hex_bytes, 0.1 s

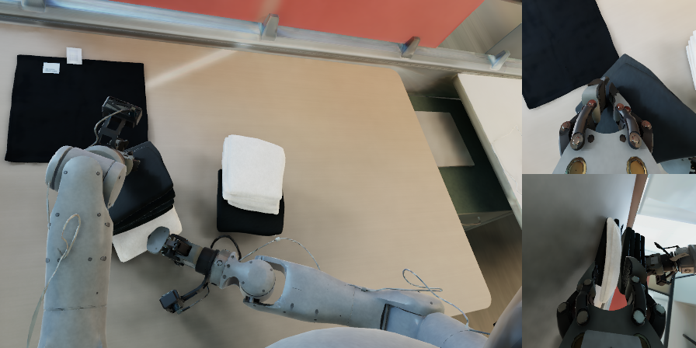R 45 823 239, -89 31 34, -33 -94 -1, 46. L -48 767 415, 14 77 63, 98 0 -21, 0. Camera 870, 30 84 46, 94 -34 0

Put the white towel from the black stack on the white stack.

7F780F818800800800A0F7F57FE811800800800FFF
